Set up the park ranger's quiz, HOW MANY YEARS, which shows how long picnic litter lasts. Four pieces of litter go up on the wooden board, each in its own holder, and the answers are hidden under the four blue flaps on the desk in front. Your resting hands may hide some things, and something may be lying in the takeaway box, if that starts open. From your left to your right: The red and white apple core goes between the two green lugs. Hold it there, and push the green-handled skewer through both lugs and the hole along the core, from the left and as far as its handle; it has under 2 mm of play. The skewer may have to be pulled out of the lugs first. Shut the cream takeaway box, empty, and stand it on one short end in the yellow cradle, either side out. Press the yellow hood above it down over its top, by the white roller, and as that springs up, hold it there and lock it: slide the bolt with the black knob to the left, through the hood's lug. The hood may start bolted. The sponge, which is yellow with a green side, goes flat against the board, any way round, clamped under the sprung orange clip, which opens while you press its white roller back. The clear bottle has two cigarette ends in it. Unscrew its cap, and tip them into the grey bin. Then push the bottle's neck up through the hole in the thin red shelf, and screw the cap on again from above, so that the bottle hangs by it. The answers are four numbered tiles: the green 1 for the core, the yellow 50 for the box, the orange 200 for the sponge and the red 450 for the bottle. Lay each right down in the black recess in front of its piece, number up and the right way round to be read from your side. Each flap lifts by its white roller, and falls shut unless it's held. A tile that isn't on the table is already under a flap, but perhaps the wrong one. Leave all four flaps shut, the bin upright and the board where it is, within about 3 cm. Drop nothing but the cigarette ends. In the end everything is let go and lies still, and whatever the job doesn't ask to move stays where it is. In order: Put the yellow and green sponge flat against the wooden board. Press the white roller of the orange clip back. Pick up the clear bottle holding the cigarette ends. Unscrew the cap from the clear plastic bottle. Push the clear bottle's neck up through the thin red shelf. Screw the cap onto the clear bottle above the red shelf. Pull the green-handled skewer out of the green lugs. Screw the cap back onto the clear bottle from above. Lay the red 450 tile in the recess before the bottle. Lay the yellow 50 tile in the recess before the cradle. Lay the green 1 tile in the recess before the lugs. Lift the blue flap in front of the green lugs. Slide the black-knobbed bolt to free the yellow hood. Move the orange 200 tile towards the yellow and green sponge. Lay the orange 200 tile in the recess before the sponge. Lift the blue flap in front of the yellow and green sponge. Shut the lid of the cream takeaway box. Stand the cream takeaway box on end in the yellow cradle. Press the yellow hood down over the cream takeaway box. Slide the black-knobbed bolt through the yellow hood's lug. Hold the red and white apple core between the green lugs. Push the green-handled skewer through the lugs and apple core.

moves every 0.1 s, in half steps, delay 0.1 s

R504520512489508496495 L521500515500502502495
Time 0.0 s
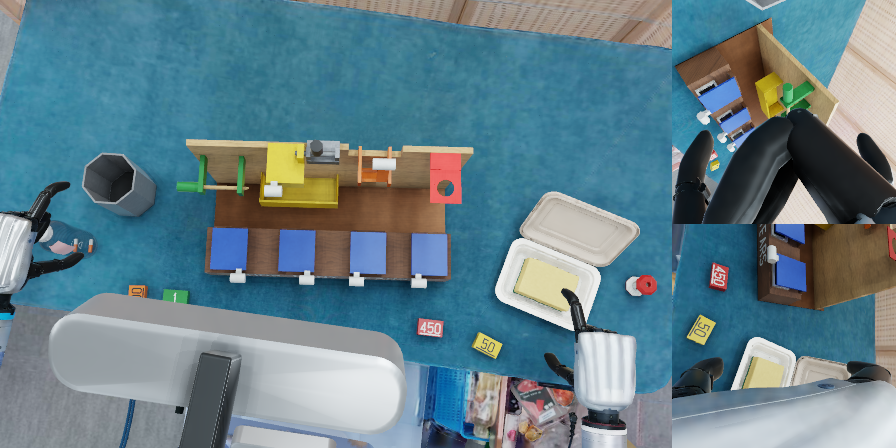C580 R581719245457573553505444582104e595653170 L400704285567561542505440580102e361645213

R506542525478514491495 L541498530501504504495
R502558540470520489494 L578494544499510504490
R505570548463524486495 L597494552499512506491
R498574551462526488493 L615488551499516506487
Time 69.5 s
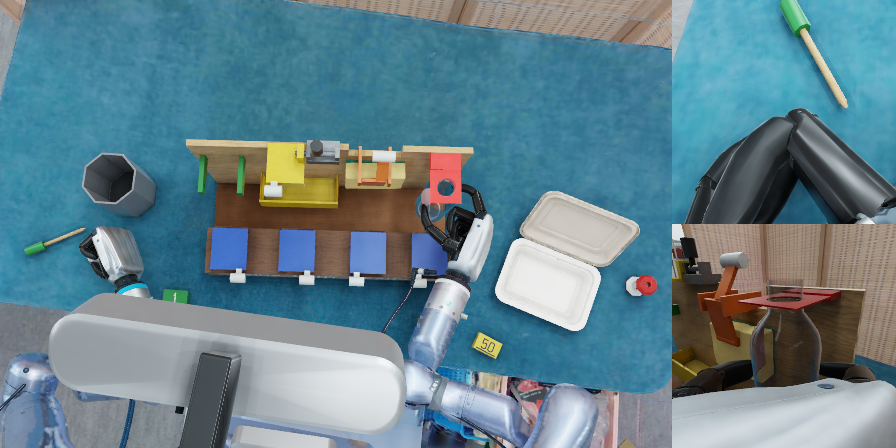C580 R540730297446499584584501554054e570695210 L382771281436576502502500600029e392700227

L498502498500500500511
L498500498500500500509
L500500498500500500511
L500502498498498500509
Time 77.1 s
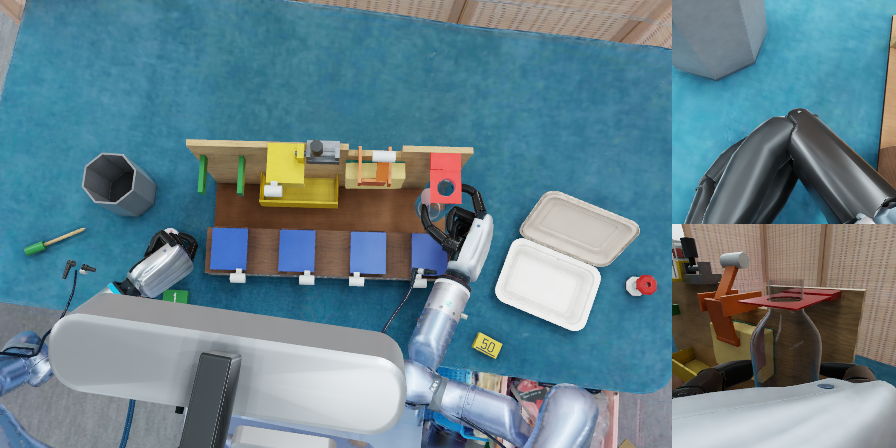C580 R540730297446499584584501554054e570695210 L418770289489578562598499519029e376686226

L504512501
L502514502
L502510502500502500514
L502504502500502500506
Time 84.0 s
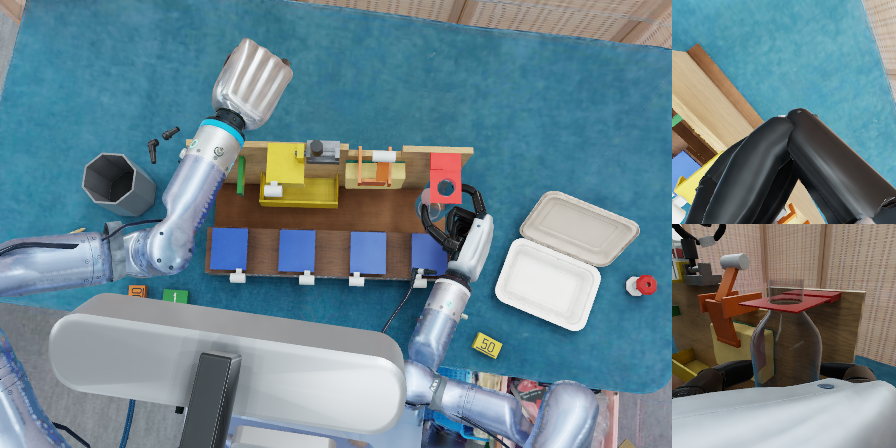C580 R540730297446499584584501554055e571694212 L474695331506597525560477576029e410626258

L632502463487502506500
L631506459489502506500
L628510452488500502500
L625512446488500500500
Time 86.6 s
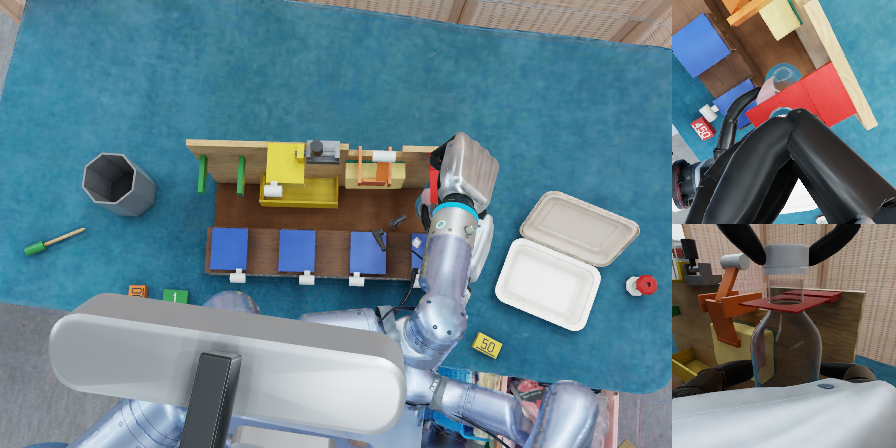C580 R540730297446499584584501554055e571694212 L540709298500600499556500583029e472640241

L498512502
L500514502
L500512502
L500512500
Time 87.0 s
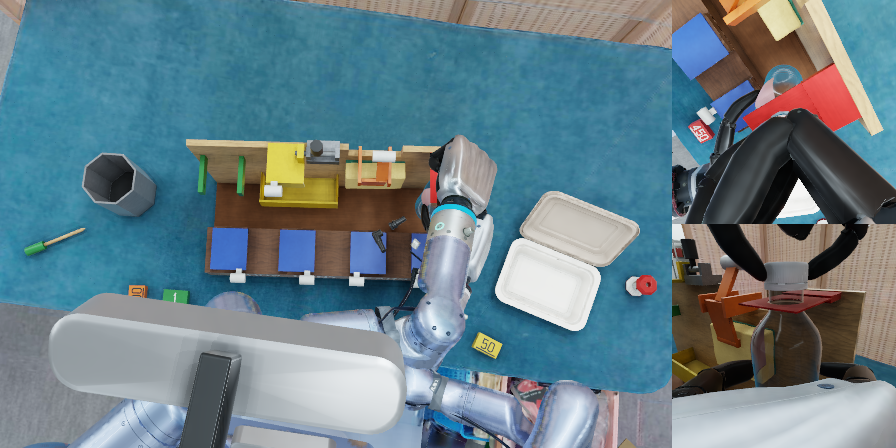C580 R540730297446499584584501554055e571694212 L540711298500600500556500583028e473642241

L500514502
L500514500
L500506500
L500500500
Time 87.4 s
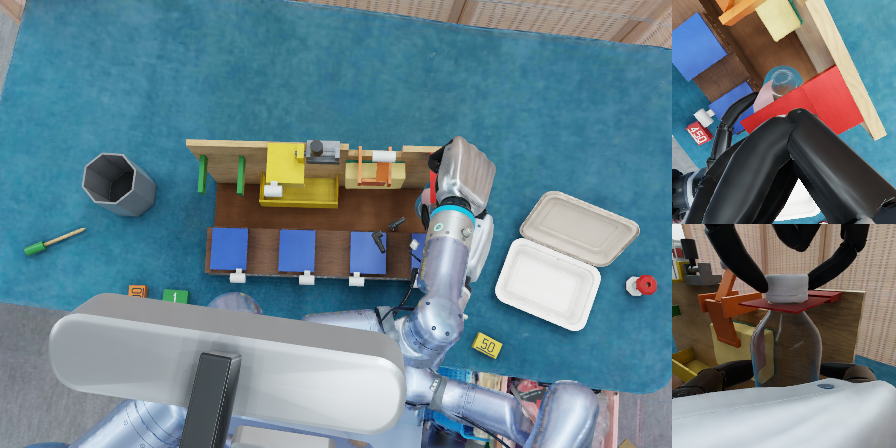C580 R540730297446500584584501554055e571694212 L540713298500600500556500583028e473643241

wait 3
R500498500 L500504500
L500508500
R500498500500496500490 L500508500500502500500
R502498500500494500490 L500508500500504500500
R502498500502490500490 L500506500500508500500
R502498500502488500490 L500506500500510500500
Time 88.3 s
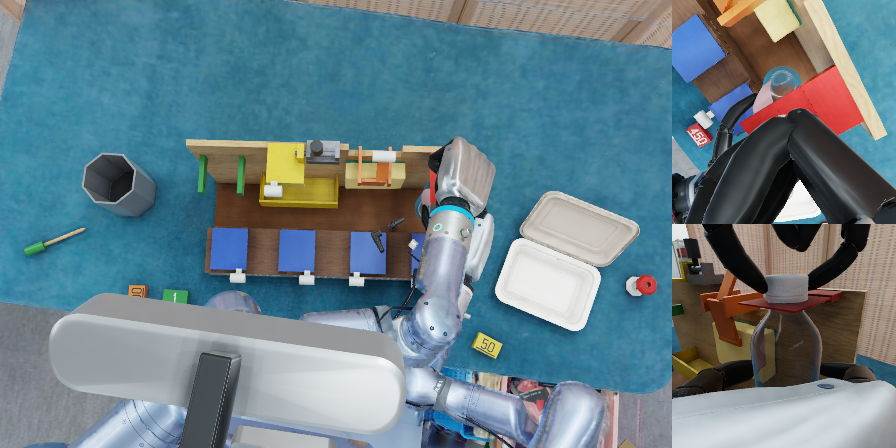C580 R540730297443500582582501557055e572692211 L540713298500600501558500582028e472642242

R502498500500488498490 L500504500498510500500
R502496502500486498490 L500504500498510500500
R502498502500482500490 L500504500500514500500
R502498500500476500490 L500504500500516498500
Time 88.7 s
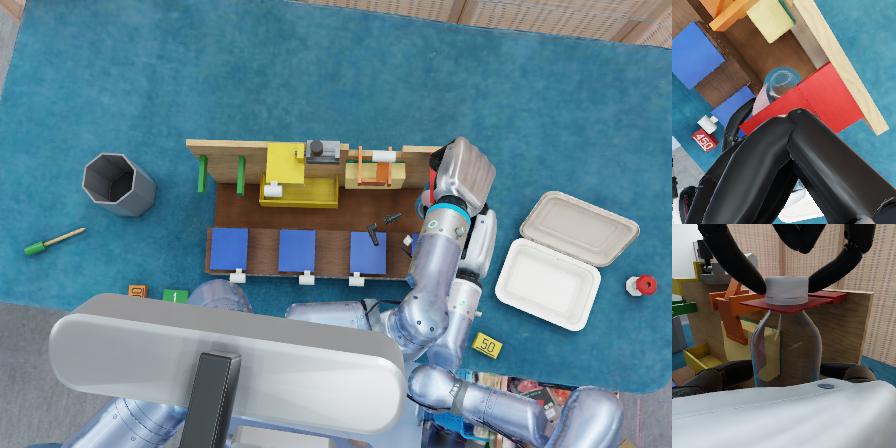C580 R540730297436500577577501564055e577687210 L540713298499600500564500577028e469640245

R502498500502468500490 L500504498498522498500
R504498501502464498490 L500504498498528500500
R504498501499462496490 L500504500500528500500
R504498501499460496490 L500504500500528500500
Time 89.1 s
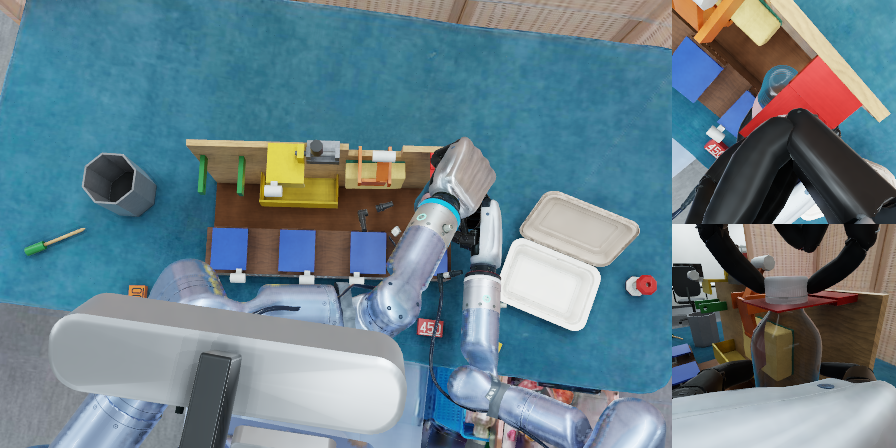C580 R540730297420498560560502580055e585677208 L540713298500600500575500566028e462638251

R504498501501462496490 L500504498498528500500
R504498501501462496490 L500504498498528500500
R505498503502468498490 L500504500500524500500
R505498503503474495490 L500504500500520500500
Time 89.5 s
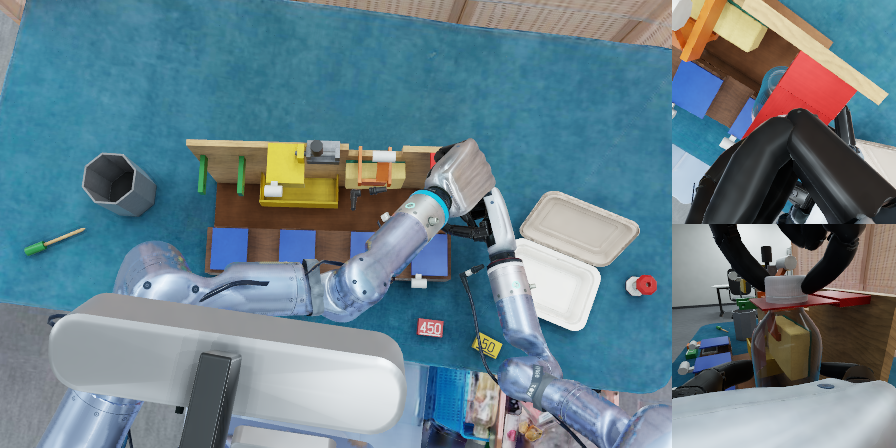C580 R541730297407498537537502593055e588669207 L540713298500600500586500550028e455636255

R503498504501480496490 L500504498500516500500
R503498504501484496490 L500504498500514500500
R500498502502486498490 L500504498500512500500
R500498502502488498490 L500504498500510500500
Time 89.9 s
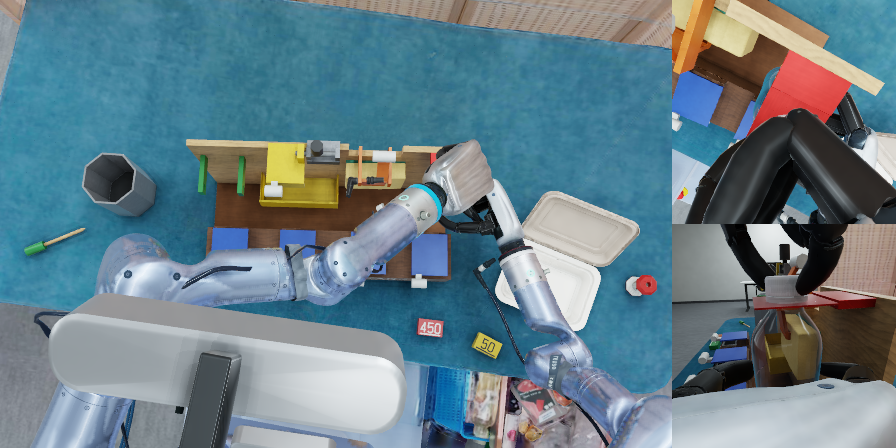C580 R541730298403499523523502597055e588666210 L540713298500600500591500541028e451636257

R500500500500500500490 L500500500500500500500
R500500500500500500490 L500500500500500500500
hold
hold
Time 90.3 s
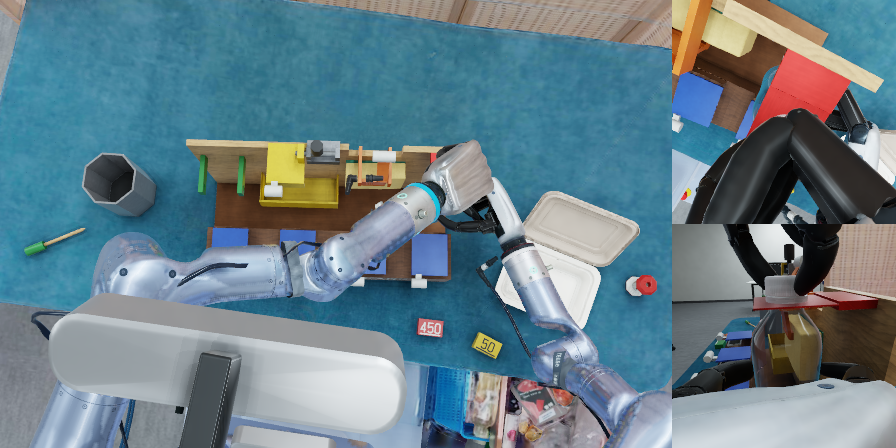C580 R541730298402499520520502598055e587666211 L540713298501600499592500540028e450636258

hold
hold
hold
hold
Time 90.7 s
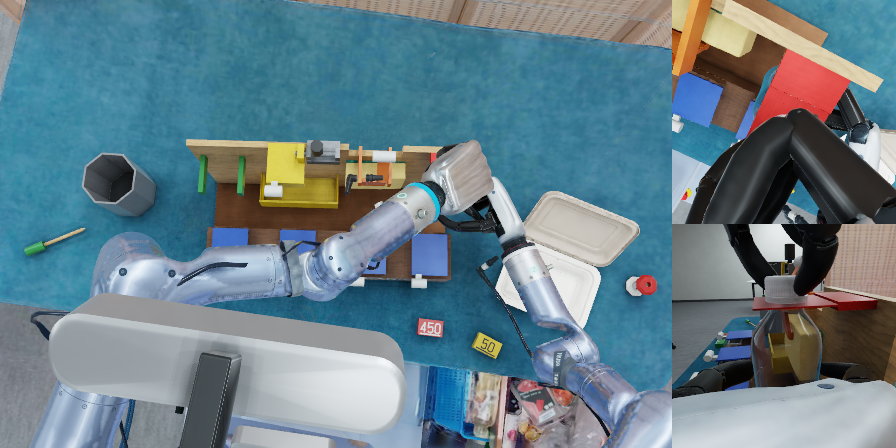C580 R541730298402499520520501598055e587666211 L540713298501600499592500539028e450636258

R500504500 L500498500500500500512
R502506500 L500496500500500500512
R502508502 L500494500500500500518
R504512501 L500492500500500500517
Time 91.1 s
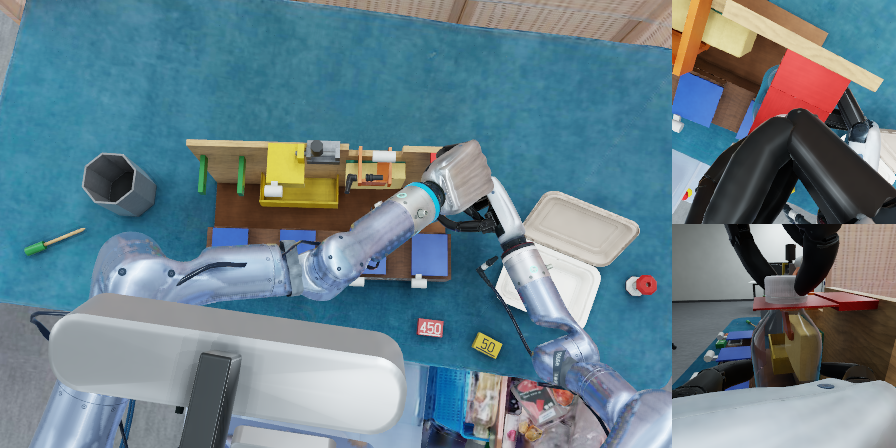C580 R541730298402499519519501598055e587666212 L540713298501600499592500539033e450636258

R504512501 L500494500500500500509
R506510499
R506510499
R506510499
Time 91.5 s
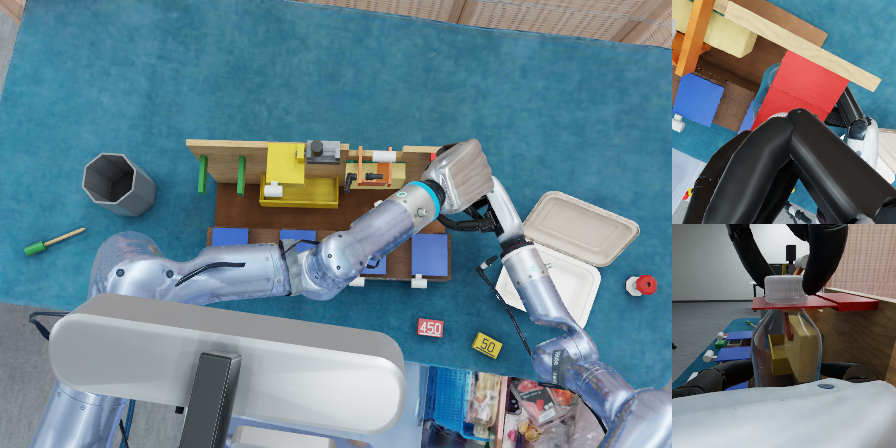C580 R541730298402498519519500598055e587667212 L540712298501600499592500539043e450635258

R506510499
R506510499
R506510499
R504510499
R506510499498502498514 L500482500
R506510499498502498510 L500466500
R506510499496502499520 L502462500
R504508497498500498518 L502470498
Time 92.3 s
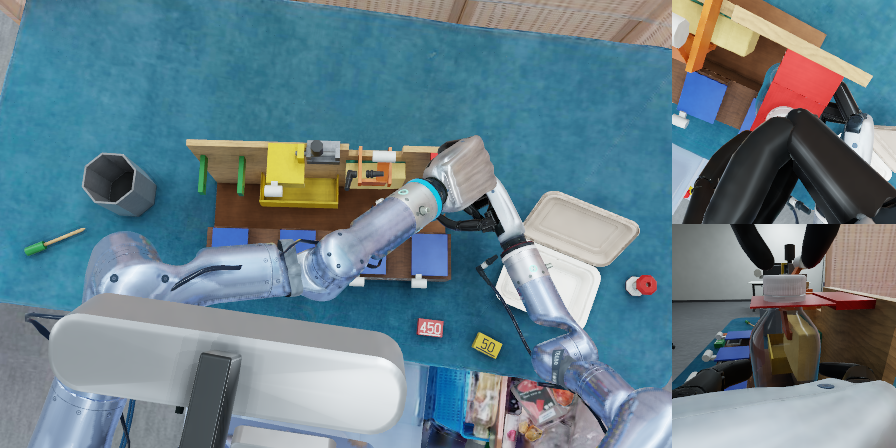C580 R541730298402499520520501598059e587667212 L540708298500600500592500539043e449632257

R521500495500500500511 L502484498
R541498493500500502505 L502494500
R557504487501502496500
R560506484503502491500
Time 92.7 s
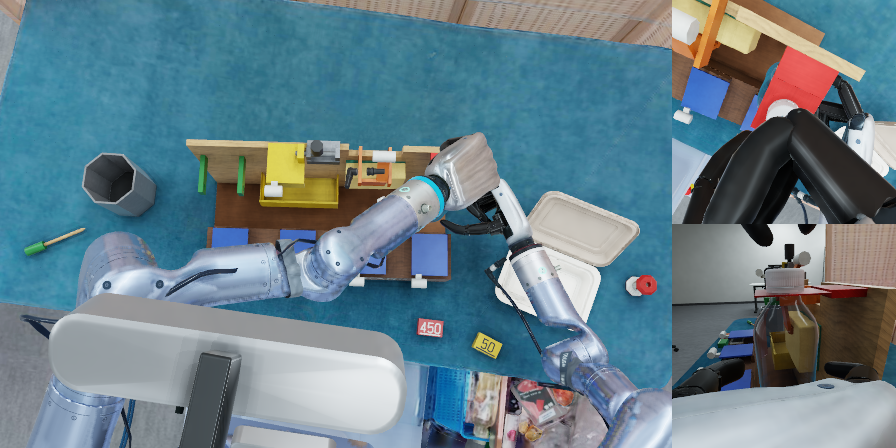C580 R546731297402498519519502598069e587667211 L540705298500600499592500539043e449629256

R540520469506502475500
R518534457509504456500
R500536449507502454500
R496534448507500454500
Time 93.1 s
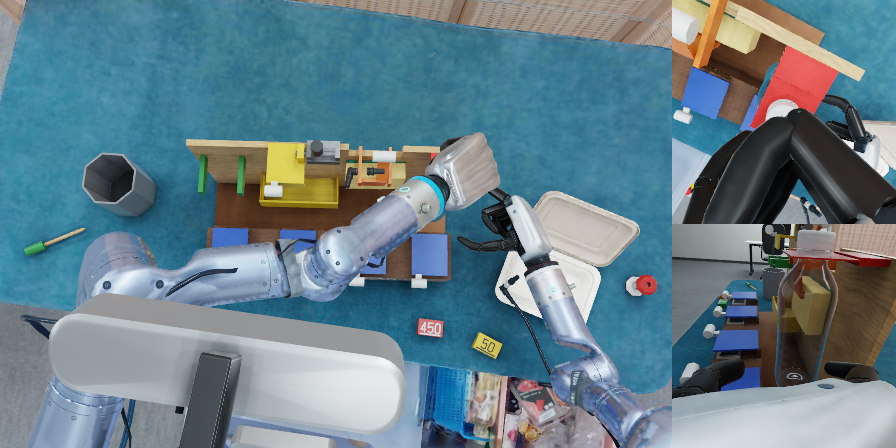C580 R552737290405522521519491598070e590666206 L540705298501600499592500539043e449629256

R498534448507496454500
R498536448507494456500
R504536449511492454500
R505538444511490454500
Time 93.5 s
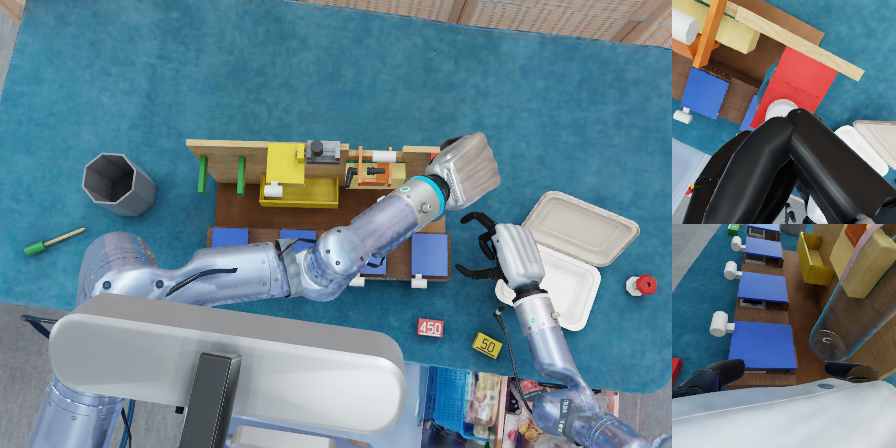C580 R553746279419555519509479597070e592666199 L540705298501600499592500539043e449629256

R507532440511488456500
R507528438511486456500
R507520440513484455500
R505514441514482457500
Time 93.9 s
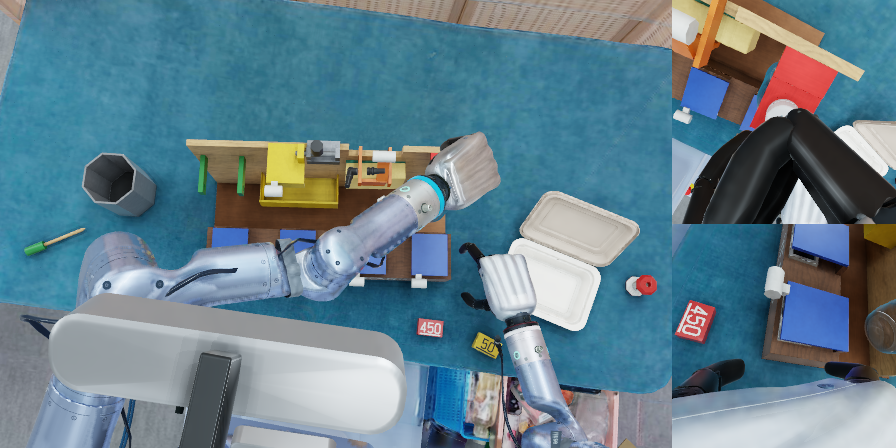C580 R554752267442579518489470595070e593669192 L540705298501600499592500539043e449629256

R503508445514478457500
R502506449514476459500
R499506458516474461500e500506474
R498510462516472461500e499510478
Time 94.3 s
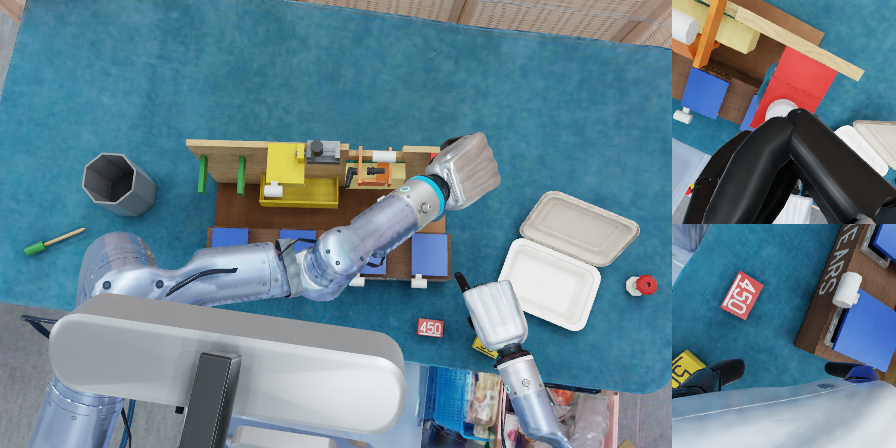C580 R554754256466592520462468587070e593670188 L540705298501600499592500539043e449629256

R487512470516468463496
R482516475515466465500
R477520479513464466500
R471520482513462466500
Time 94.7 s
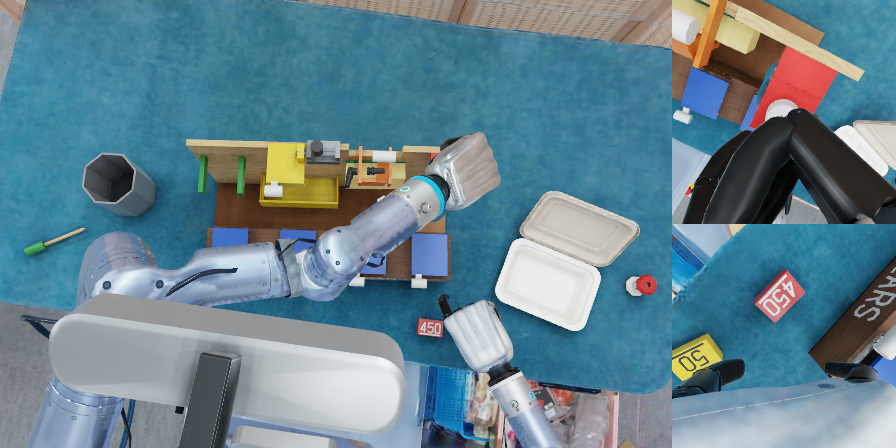C580 R552757250487596525435473571070e592672186 L540705298501600499592500539044e449629256

R469520483513460468500
R469520483511458470500
R473518484512458472500
R473514484514456474500
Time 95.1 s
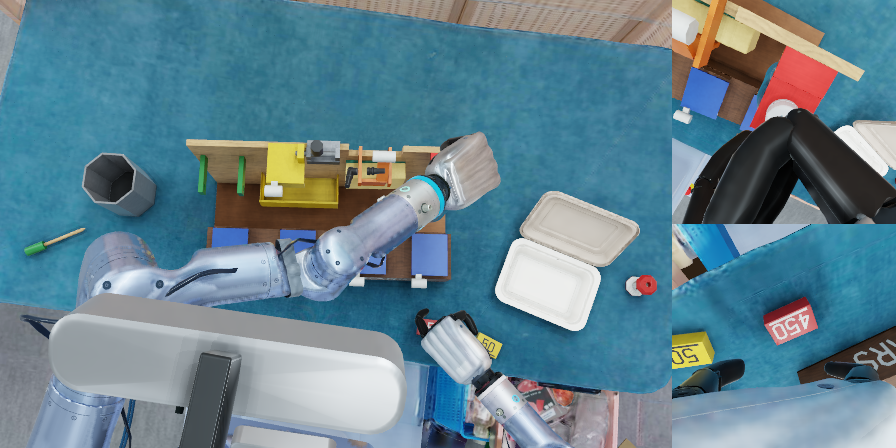C580 R545761247501594533412485545070e592673190 L540705298501600499592500539044e449629256

R479510485513462478500
R484506486511466480500
R488504490510474486500
R495502493507482491500
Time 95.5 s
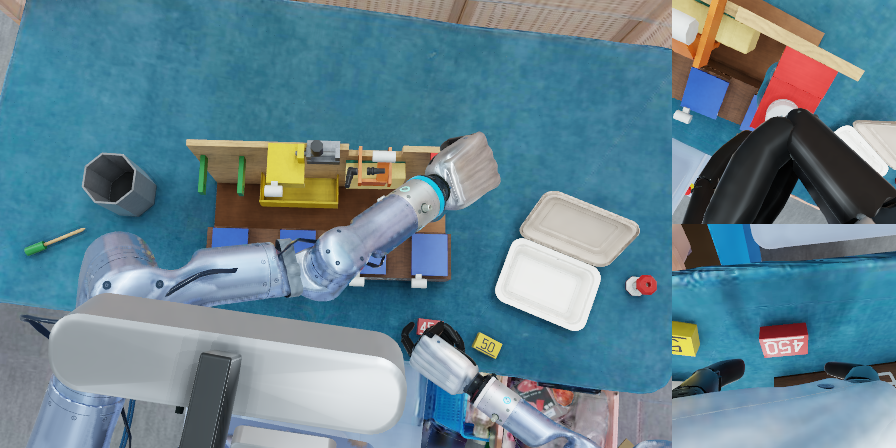C580 R541763243506590543402497520070e591673195 L540705298501600499592500539044e449629256

R497502496503490495500
hold
hold
hold
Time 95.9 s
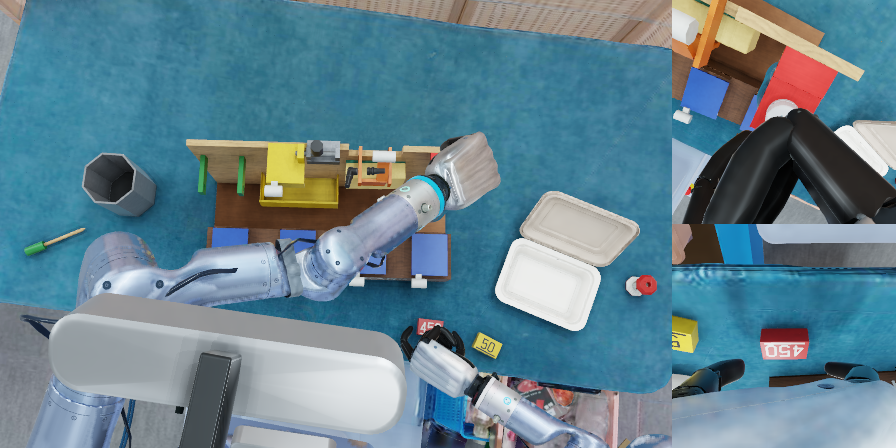C580 R541763243506589545401500513070e591673197 L540705298501600499592500539044e449629256

hold
R501510504
R501520506
R503522506
R503516506
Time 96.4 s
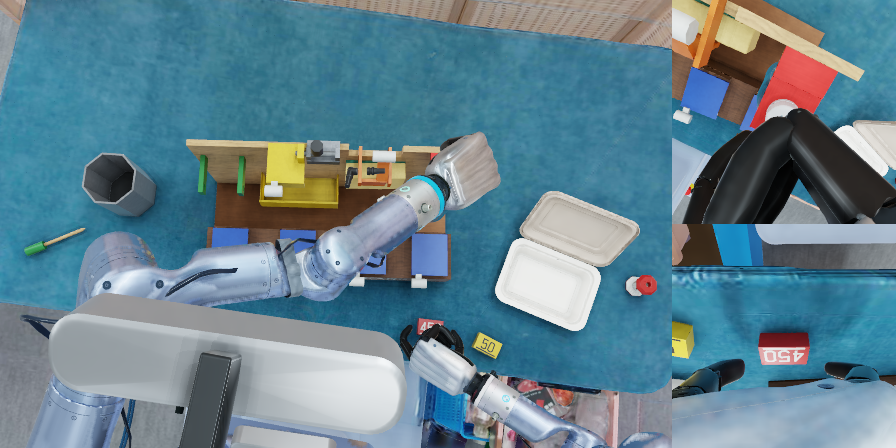C580 R541766243506589545401500513070e590675197 L540705298501600499592500539044e449629256

R503514506
R500508502
R500508502
R500512502
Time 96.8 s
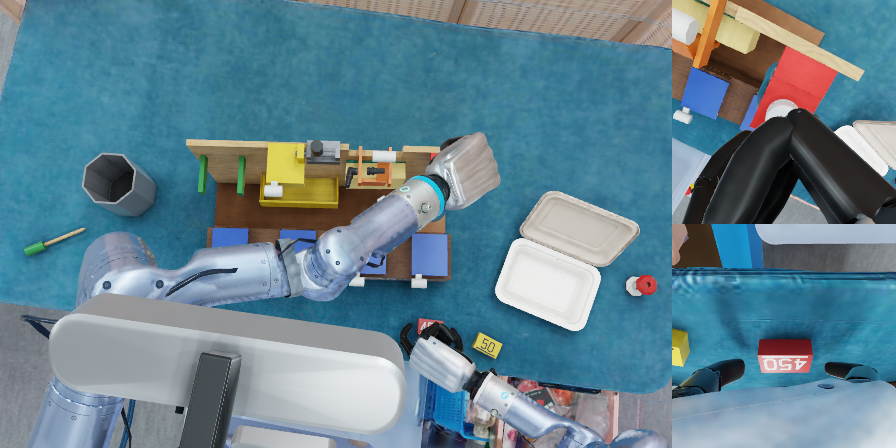C580 R541768244506589545401500513070e589678197 L540705298501600499592500539044e449629256

R501514504
R500510502
R502504500500502500460
R500500500500502500460
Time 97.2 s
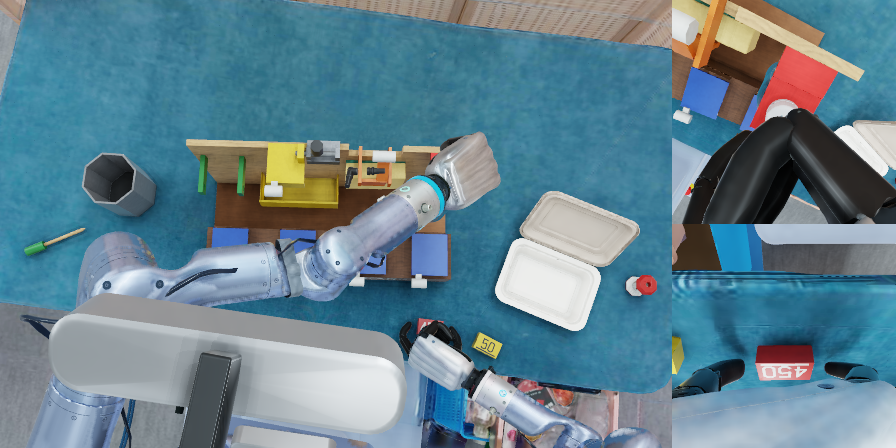C580 R541770245506589545401500513057e588680198 L540705298501600499592500539044e449629256

R502500500500500500488
R502500502500500500489
R502500502500500500489
hold
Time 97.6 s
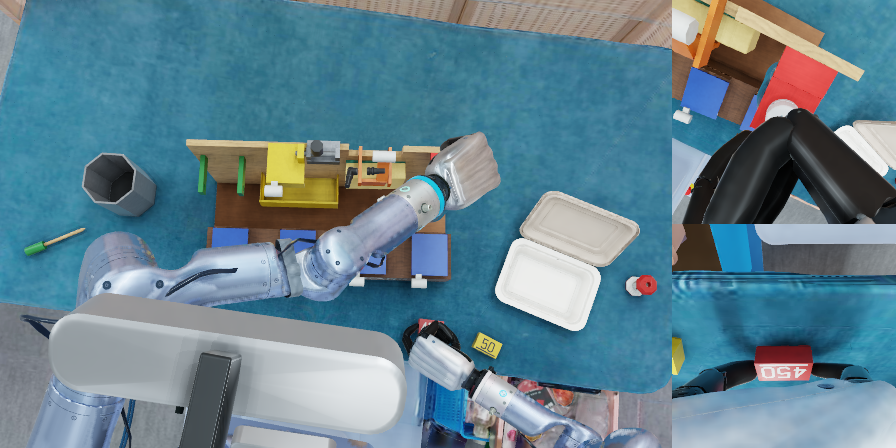C580 R541770245506589545401500513044e588679198 L540705298501600499592500539044e449629256

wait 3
R500476500 L485502482510500498505
R500452500 L470502464520500497505
R534444499501496492490 L455508456525506494506
R568448497499494484490 L445514458524508488505
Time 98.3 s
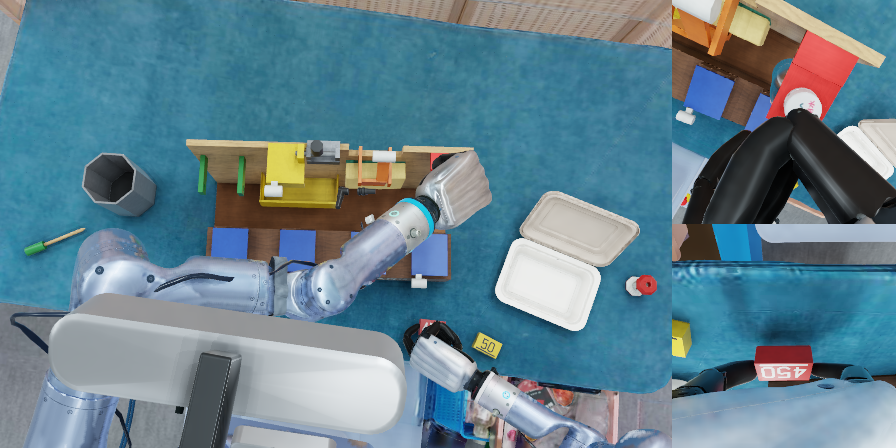C580 R542764244506589545401500513044e590673199 L536706292503600507592495538046e445632258

R591456524494492473490 L445528456522512486506
R594460554489488467490 L452536451520516485506
R592452573490488459490 L461552445516520485506
R590448571489488455490 L469564442514522488505
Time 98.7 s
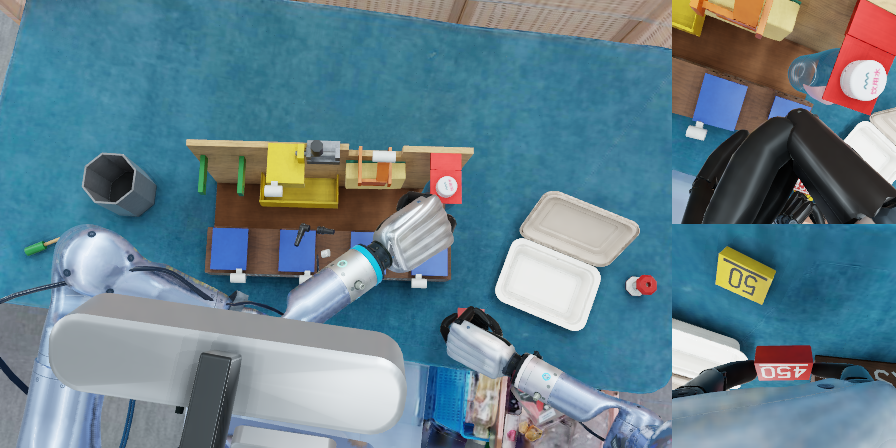C580 R559755251520589540402520506044e592655204 L526712282514597522594480527051e435645264

R565430516492490475490 L493584432512522488506
R547418462499490492490 L517596425512522488505
R509428440503498520490 L531600416511522490506
R479438455510506539490 L537596415511520490505
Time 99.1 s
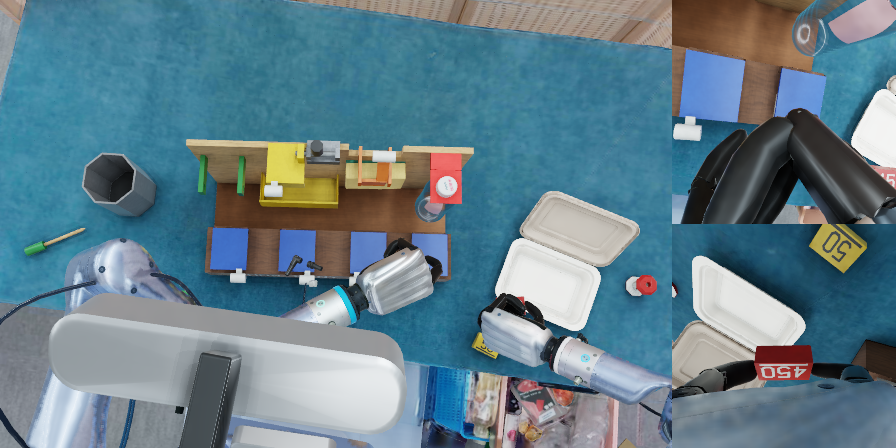C580 R570741252529588539405532498044e589639208 L526730269526593528595471509055e433668262

R479478467510504541490 L543592426511520492505
R488514478508502535490 L547588440513522494505
R491518493504504526490 L550572468514518498505
R487504508505506519490 L548562486514516500500
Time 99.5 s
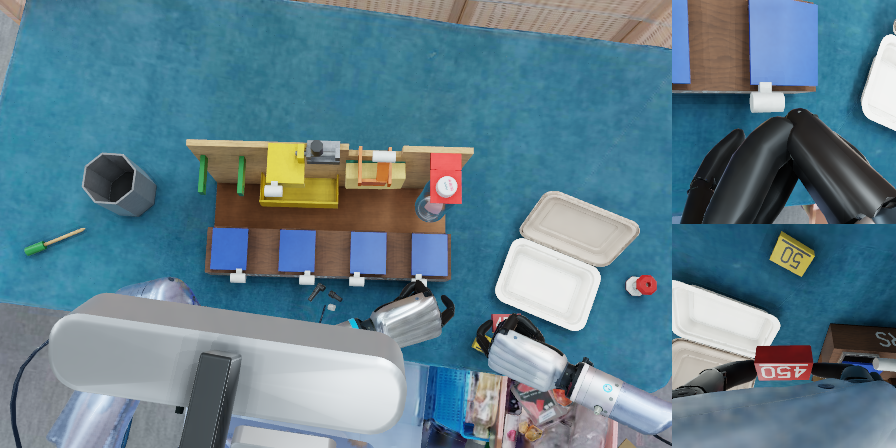C580 R567738246506590543400506502044e593648201 L535748256534589531594466493058e440685253

R491496509506504509490 L533534515510510500500
L515514528506504501500
L507484531
L503466522
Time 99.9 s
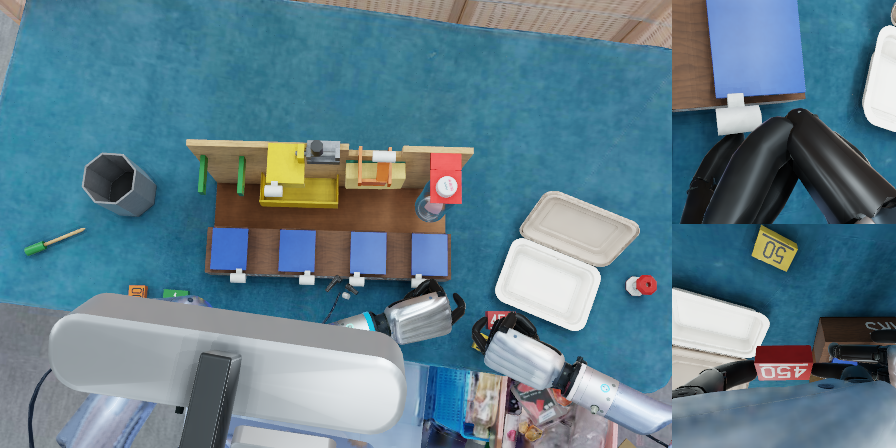C580 R565738247501589545400500504044e593653201 L541754260536587534593467487059e445688249

L502448516
L500440514
L503438520
L502440526
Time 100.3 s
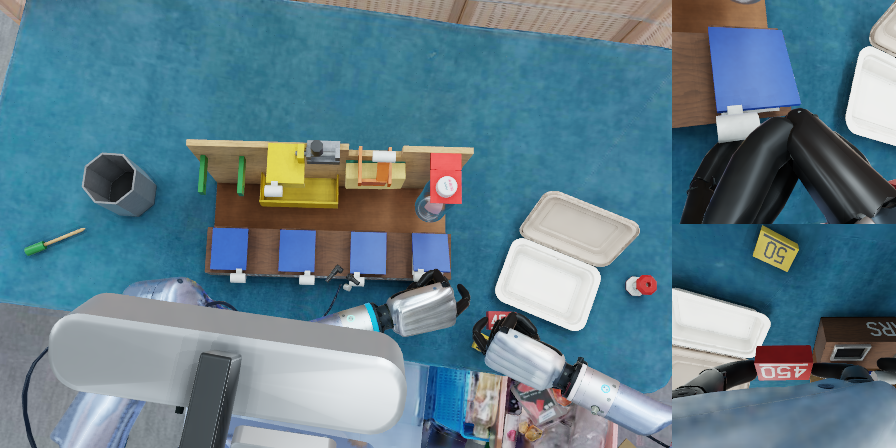C580 R565738247502589545400500504044e593653200 L541744263536587535593467486059e443681254

L502446536
L503450542
L503458548
L504462550
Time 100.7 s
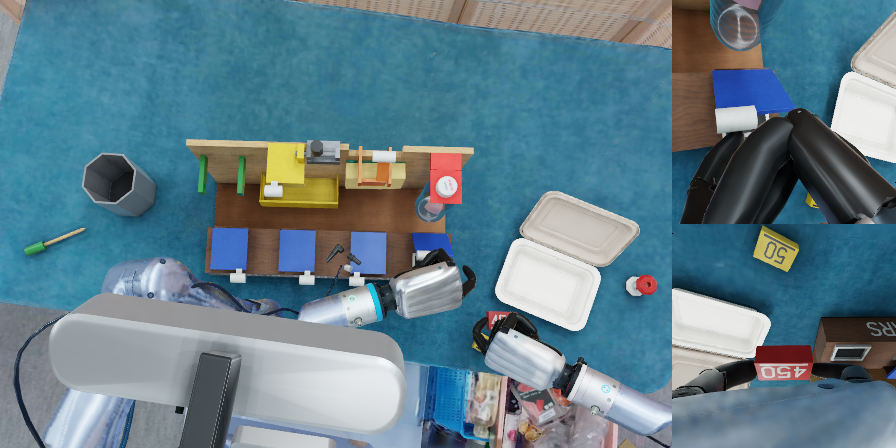C580 R565738247502589545400500504044e593653200 L541734270536587534593467486059e441672259

L503474544
L502480538
L501492518
L501496506
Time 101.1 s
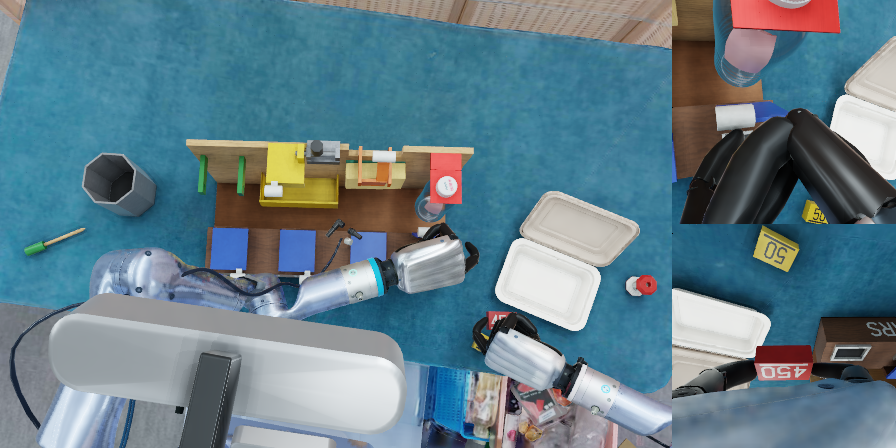C580 R565738247502589545400500504044e593653200 L541730279536587535593467487059e440666261

hold
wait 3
R485510519502500498490
R468520539504500497490
R442532566508500497490
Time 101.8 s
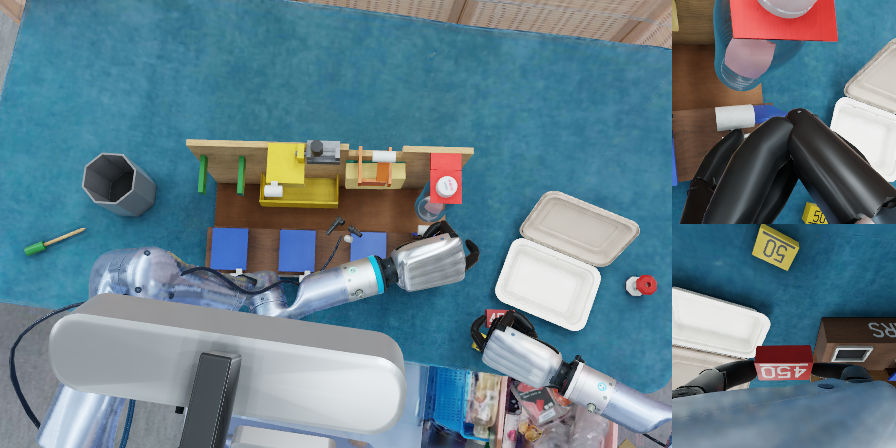C580 R564739249503589546400501505044e593654202 L542729279536587535593467486059e440666261

R426542581511500494490
R423540577509500494490
R430536570507500495490
R446530555506498497490
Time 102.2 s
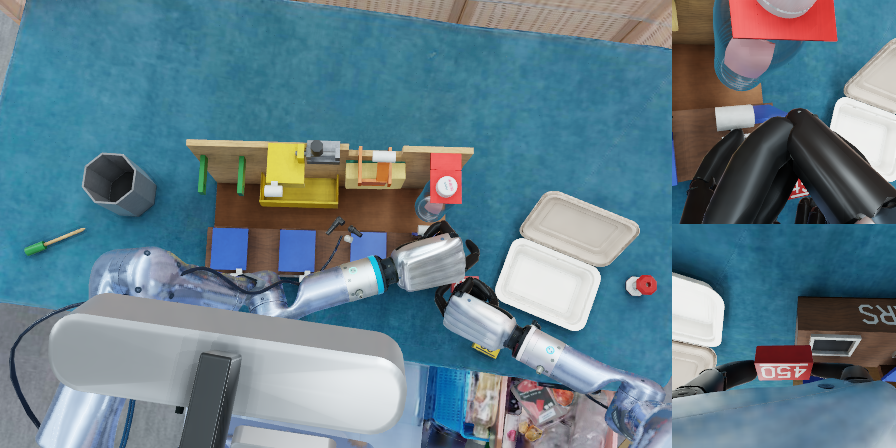C580 R551747265508585552400506505044e590659209 L542729279536587535593467486059e440666261

R456524543506498499490
R468518531
R471514521
R477514510
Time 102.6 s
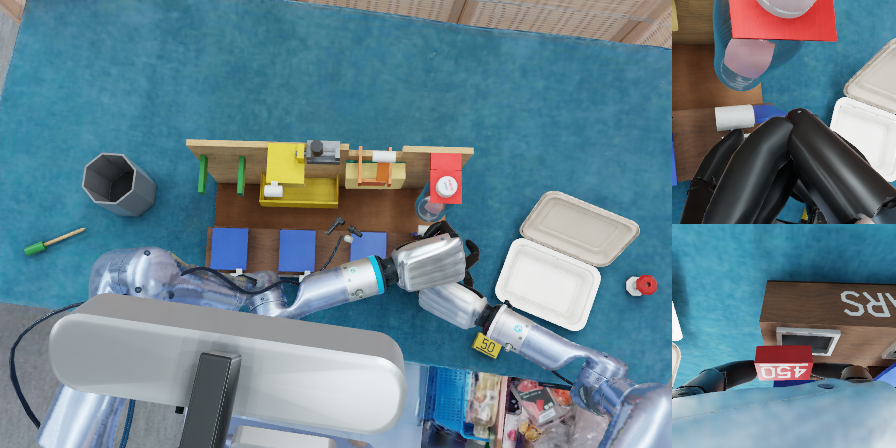C580 R543752272508583555400507505044e587664213 L542729279536587535593467486059e440666261

R482514503
R487512496
R491510493
R489506492
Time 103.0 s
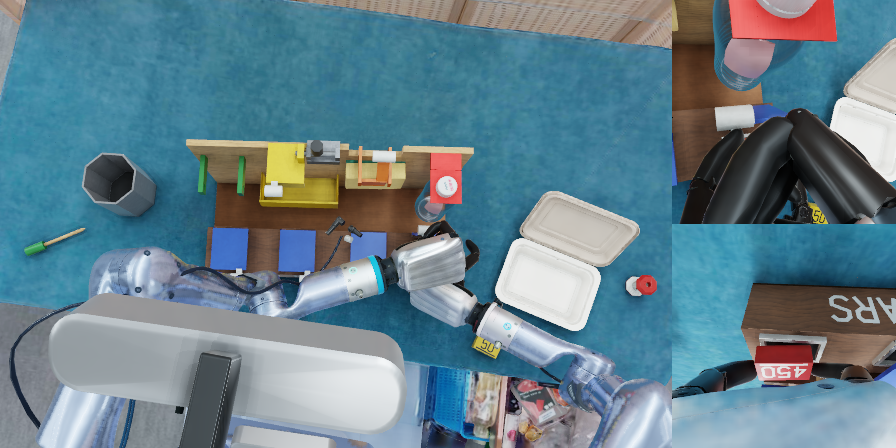C580 R540754273508583555400507505044e586666214 L542729279536587535593467486059e440666261

R487502492
R489504494492500503490
R491508495485502508490
R495510497483498511490
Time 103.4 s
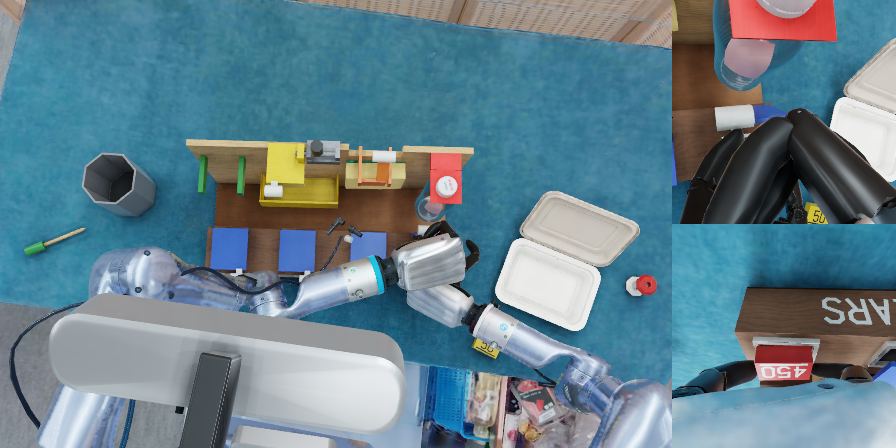C580 R539754272508585553400505506044e586667214 L542729279536587535593467486059e440666261

R498510498483494511490
R500510498491490506490
R499508496498488500490
R500506498498496498490
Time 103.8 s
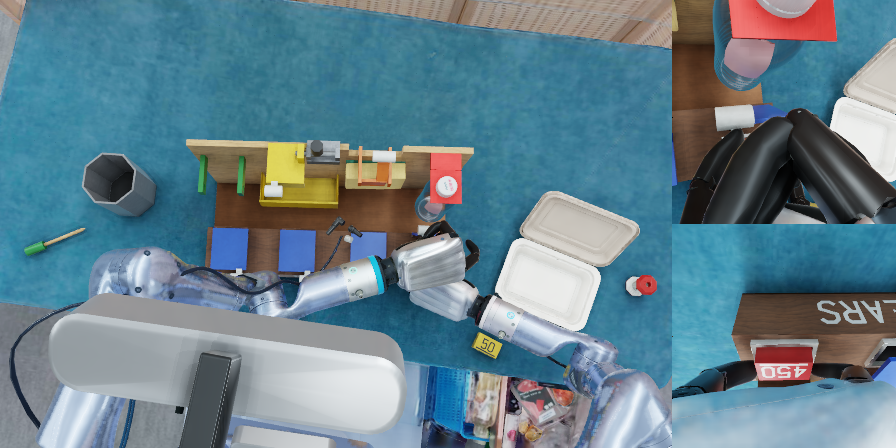C580 R539755273500589546400499503044e584668217 L542729279536587535593467486059e440666261

R500506498498506498490
R500504498
hold
hold
